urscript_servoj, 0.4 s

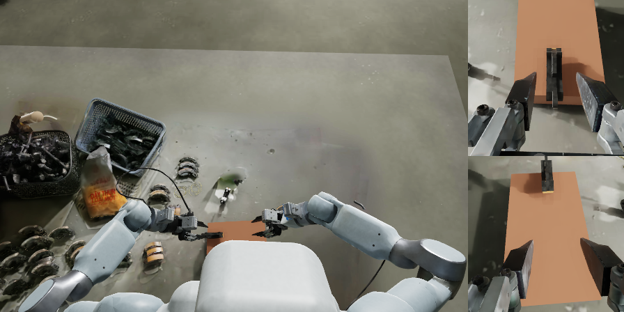R joints -22 45 -51 86 23 -5 -40, 358 -23 146, -3 70 -71, 100 5 0, 46. L joints 56 -40 7 -85 -7 -2 55, 342 153 132, 4 -70 -72, -100 -5 -1, 37. Camera -1 30 1442, 45 2 -89, 3 -100 -1
servoj([-0.3903, 0.7794, -0.8895, 1.4967, 0.3954, -0.0892, -0.6948]) # right
rq_move(139) # right
servoj([0.9773, -0.6919, 0.1168, -1.4850, -0.1242, -0.0395, 0.9677]) # left
rq_move(161) # left

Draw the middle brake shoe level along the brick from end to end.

servoj([-0.4026, 0.9499, -0.9077, 1.4680, 0.3780, -0.2011, -0.6204]) # right
rq_move(140) # right
servoj([0.9814, -0.6799, 0.0256, -1.0835, -0.4256, -0.5302, 1.2362]) # left
rq_move(148) # left
